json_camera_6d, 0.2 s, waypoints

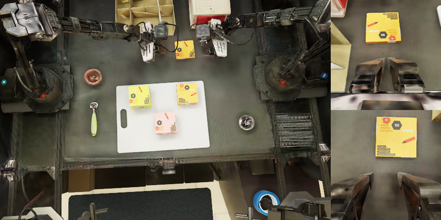R 160 -251 1039, -45 23 86, -12 -97 19, 40. L -8 -249 1042, 67 11 74, 6 98 -20, 4. Camera 1002, 0 -20 -98
{"right": {"position": [0.160, -0.251, 1.039], "rotation": [-0.885, 0.016, -0.465, -0.120, -0.974, 0.194], "gripper": 0.040}, "left": {"position": [-0.008, -0.249, 1.042], "rotation": [0.745, -0.175, -0.644, 0.056, 0.978, -0.201], "gripper": 0.004}}

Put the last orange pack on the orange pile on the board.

{"right": {"position": [0.169, -0.255, 1.054], "rotation": [-0.892, -0.011, -0.452, -0.094, -0.973, 0.211], "gripper": 0.040}, "left": {"position": [-0.005, -0.255, 1.055], "rotation": [0.742, -0.207, -0.638, 0.084, 0.972, -0.218], "gripper": 0.003}}
